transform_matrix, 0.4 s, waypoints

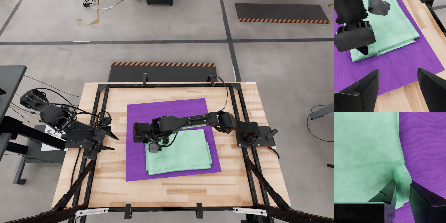R -44 121 111, -2 44 -90, -4 90 44, 12. L -91 247 245, -18 -69 -70, -97 25 0, 39. Camera -253 8 928, 42 0 -91, -1 -100 -1
right matrix: -0.999 -0.039 -0.017 -0.044 -0.043 0.899 0.437 0.121 -0.002 0.437 -0.899 0.111; gripper: 0.012
left matrix: -0.175 -0.967 -0.185 -0.091 -0.674 0.255 -0.693 0.247 0.717 0.003 -0.697 0.245; gripper: 0.039

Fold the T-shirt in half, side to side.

right matrix: -0.998 -0.051 -0.022 -0.044 -0.055 0.886 0.461 0.115 -0.004 0.462 -0.887 0.139; gripper: 0.000
left matrix: -0.174 -0.967 -0.184 -0.091 -0.675 0.253 -0.693 0.247 0.717 0.004 -0.697 0.245; gripper: 0.040
